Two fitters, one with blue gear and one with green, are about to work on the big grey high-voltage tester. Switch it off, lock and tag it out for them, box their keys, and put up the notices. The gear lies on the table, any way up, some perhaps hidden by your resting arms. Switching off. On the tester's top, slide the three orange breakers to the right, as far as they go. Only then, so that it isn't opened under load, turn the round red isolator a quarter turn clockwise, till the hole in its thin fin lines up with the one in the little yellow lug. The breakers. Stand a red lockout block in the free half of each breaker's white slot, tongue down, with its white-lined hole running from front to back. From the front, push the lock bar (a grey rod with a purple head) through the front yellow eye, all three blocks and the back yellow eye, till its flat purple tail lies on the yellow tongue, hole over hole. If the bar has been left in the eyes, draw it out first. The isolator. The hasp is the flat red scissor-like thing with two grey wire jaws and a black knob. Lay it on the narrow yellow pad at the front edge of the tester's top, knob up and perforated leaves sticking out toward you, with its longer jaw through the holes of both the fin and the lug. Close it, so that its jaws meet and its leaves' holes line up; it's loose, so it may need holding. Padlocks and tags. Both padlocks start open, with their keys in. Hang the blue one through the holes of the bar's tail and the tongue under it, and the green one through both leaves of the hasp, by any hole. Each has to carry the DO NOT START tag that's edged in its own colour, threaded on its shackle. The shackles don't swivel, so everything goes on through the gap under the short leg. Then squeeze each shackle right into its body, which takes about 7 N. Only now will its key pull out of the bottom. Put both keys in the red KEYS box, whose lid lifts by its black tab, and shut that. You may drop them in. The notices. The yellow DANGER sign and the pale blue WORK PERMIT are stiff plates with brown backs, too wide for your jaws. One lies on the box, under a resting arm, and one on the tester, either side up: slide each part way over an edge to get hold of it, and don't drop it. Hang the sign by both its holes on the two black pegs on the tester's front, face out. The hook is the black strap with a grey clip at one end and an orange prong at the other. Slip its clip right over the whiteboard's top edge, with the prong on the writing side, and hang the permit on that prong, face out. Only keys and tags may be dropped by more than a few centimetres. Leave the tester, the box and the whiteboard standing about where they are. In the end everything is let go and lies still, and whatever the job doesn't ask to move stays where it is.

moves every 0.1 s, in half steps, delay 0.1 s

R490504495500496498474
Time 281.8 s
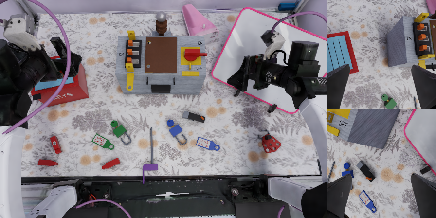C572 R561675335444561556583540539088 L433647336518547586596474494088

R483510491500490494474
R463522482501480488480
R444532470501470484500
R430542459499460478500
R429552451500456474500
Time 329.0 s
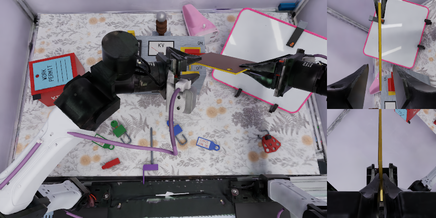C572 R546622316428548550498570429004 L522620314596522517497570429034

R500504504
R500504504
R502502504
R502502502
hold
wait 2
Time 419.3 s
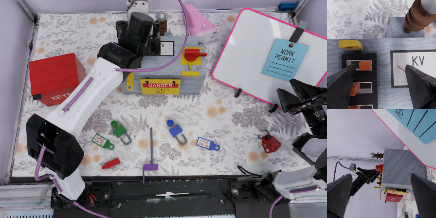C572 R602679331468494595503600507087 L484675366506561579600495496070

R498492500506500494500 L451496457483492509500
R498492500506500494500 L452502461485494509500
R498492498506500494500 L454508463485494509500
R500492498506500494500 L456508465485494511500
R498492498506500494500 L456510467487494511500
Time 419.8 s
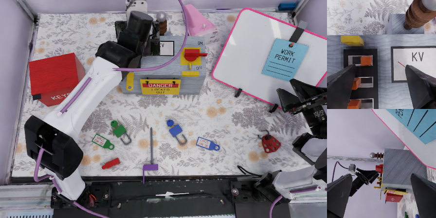C572 R602679331468494595503600507087 L483674364506563577600495497070

R498492498506500494500 L456508467487494511500
R498492498506500494500 L456510467487494511500
R498492498506500494500 L456510467487494511500
R498490498506500494500 L456510467487494511500
R498492498506500494500 L458510467487494509500
R498492498506500494500 L462514473487494509500
R498492498506500494500 L471522480487496509500
R498492498506500494500 L477528488489496509500
R498492498506500494500 L482528493492498507500
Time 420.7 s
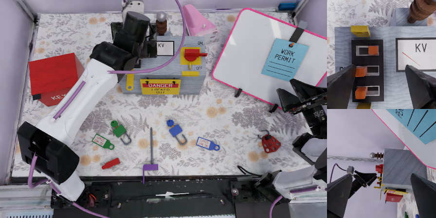C572 R602679331468494595503600507087 L481671361505565576600496497070

R498492498506500494500 L486526497492498505500
R498492500506500494500 L488526497494498506500
R498492498506500494500 L488524499494498506500
R498490498506500494500 L488524499494498506500
R500492498506500494500 L490522499494498506500
R498492498506500494500 L490522499494498506500
R498492498506500494500 L490522499494498506500
R498492498506500494500 L490522499494498506500
R498490498506500494500 L490522499494498506500
R498492498506500494500 L490522499494498504500
R498490500506500494500 L490522499494498504500
R498492498506500494500 L490522499494498506500
R498492498506500494500 L490522499494498506500
R500490498506500494500 L488526499494498506500
R498492498506500494500 L486528497492498505500
R498492500506500494500 L486528497492498505500
R498490500506500494500 L486528497492496505500
R498490498506500494500 L486528497492498505500
R500490498506500494500 L486528497492498505500
R500490498506500494500 L486528497492498507500
R498490498506500494500 L486528497492498505500
R498492500506500494500 L486528497492498505500
R498492500506500494500 L486528497492496505500
R498490498506500494500 L486528497492496505500
R500490498506500494500 L486528497492498505500
R500492498506500494500 L486528497492498507500
R498490498506500494500 L486528497492498507500
R498490500506500494500 L486528497492498505500
R498490500506500494500 L486528497492498505500
R498490498506500494500 L486528497492496505500
R498490498506500494500 L486528497492496505500
R500490498506500494500 L486528497492498505500
R498490500506500494500 L494528498492498507500
R498490500506500494500 L502528496492498507500
R498490500506500494500 L510528497492498507500
R500490498506500494500 L518528497492498507500
R500490498506502494500 L526528498492498507500
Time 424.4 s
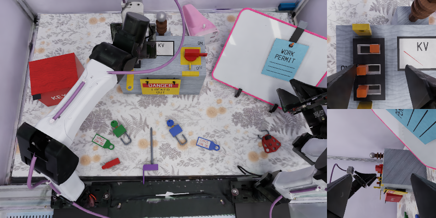C572 R602679331468494595503600507087 L481671360504565576600497498069

R500490498506500494500 L534528496492498505500
R498490500506500494500 L542526497492500501500
R500490500506500494500 L546526497492500499500
R498490500506500494500 L560504508502502494500
R500490500506500494500 L567490510507504488500
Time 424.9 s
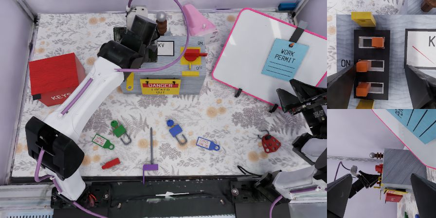C572 R602679331468494595503600507087 L479676359494570571600506502069

R500490498506500494500 L567490510507504486500
R500490500506500494500 L567490510507506484500
R500490500506500494500 L567488510505508482500
R498490500506500494500 L567488510505510482500
R500490500506500494500 L567488510505510480500
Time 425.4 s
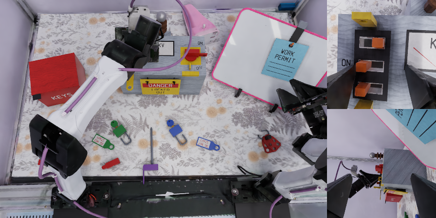C572 R602679331468494595503600507087 L480677359491570571600509504069

R500490498506500494500 L567488510507510480500
R500490498506500494500 L561488510507510482500
R500490500506500494500 L557488510507510482500
R498490500506500494500 L540488509507510482500
R498490500506500494500 L513488509505508486500
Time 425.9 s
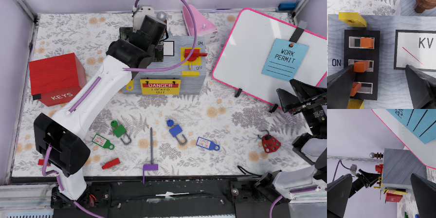C572 R602679331468494595503600507087 L485676359495570572600505502070

R500490498506500494500 L485488509505506490500
R500490498506500494500 L473488508505504490500
R500490498506500494500 L461488510505504492500
R498490500506500494500 L451488509504504496500
R498490500506500494500 L446484505
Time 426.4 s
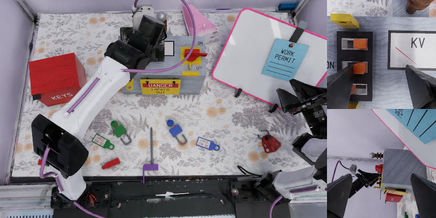C572 R602679331468494595503600507087 L485677360501569572600499500070

R498490500506500494500 L436478498
R500490498506500494500 L438478496504498506500
R500490498506500494500 L438480496503496510500
R500490498506500494500 L439482488499500514500
R498490500506500494500 L439482480497504516500
